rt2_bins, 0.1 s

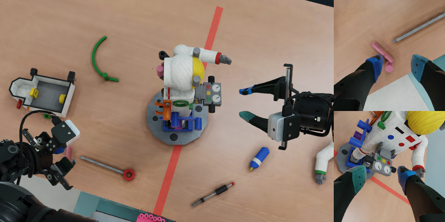R 329 -117 247, 2 91 -41, 71 27 65, 38. L 150 232 80, 30 -21 -93, -53 -85 2, 34. Camera 60 -38 912, 30 9 -95, 28 -96 0

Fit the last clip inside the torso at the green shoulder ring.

0 128 128 128 128 128 128 150 123 131 123 130 132 130 162
